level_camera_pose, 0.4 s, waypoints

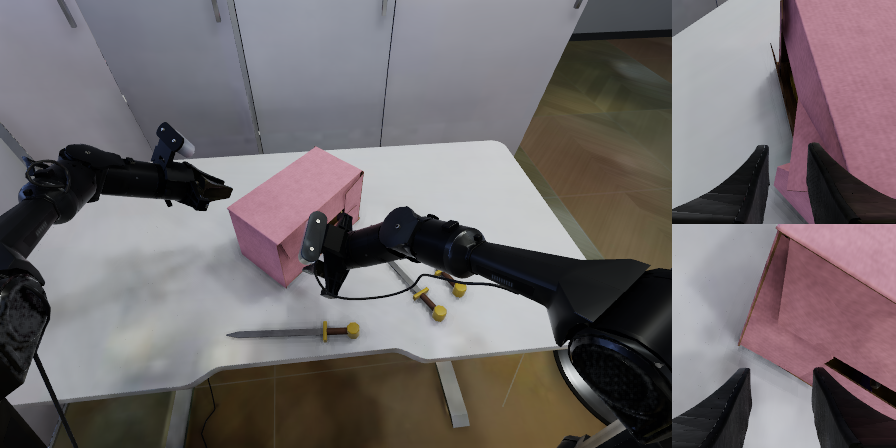R -42 513 358, -62 71 33, 19 -27 94, 32. L -217 448 476, 62 61 50, 66 -5 -75, 21. Camera 607, 0 76 65, 100 0 0
R489628339438571533519473594032 L446612369562561550566495425021

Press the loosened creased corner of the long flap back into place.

R489627341438570535518470594033 L444624375574554541562471427020
